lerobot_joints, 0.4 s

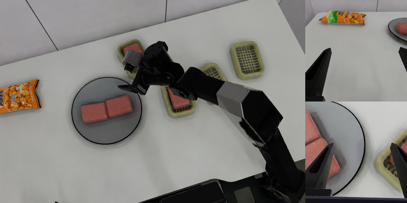R joints 36 131 -100 5 16 -11, 442 35 94, 46 68 -57, 82 -57 -1, 78. L joints 0 1 -1 1 0 -1, 125 347 116, 100 2 -3, 2 -100 3, 96. Camera 75 59 905, 31 -9 -95, -28 -96 0
{"right_j1.pos": 35.6, "right_j2.pos": 130.7, "right_j3.pos": -99.6, "right_j4.pos": 5.3, "right_j5.pos": 16.4, "right_j6.pos": -10.9, "right_grip.pos": 81, "left_j1.pos": -0.1, "left_j2.pos": 0.9, "left_j3.pos": -1.4, "left_j4.pos": 1.5, "left_j5.pos": 0.5, "left_j6.pos": -1.2, "left_grip.pos": 100}

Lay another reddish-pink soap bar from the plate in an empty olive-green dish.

{"right_j1.pos": 35.5, "right_j2.pos": 137.5, "right_j3.pos": -114.2, "right_j4.pos": 26.8, "right_j5.pos": 37.8, "right_j6.pos": -31.9, "right_grip.pos": 81, "left_j1.pos": -0.1, "left_j2.pos": 0.9, "left_j3.pos": -1.4, "left_j4.pos": 1.5, "left_j5.pos": 0.5, "left_j6.pos": -1.2, "left_grip.pos": 100}
